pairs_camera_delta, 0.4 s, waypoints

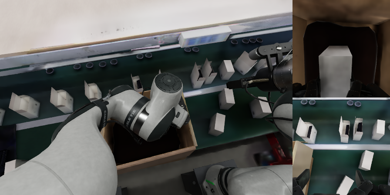R 357 -53 554, -9 1 100, 98 -16 9, 89. L 53 125 662, 0 47 88, 20 87 -46, 50. Camera 852, 0 -45 -89

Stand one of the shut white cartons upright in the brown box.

L: position x=-3 y=+5 z=+8 rotation rx=+1.4 ry=-0.4 rz=-0.3 grip=+39
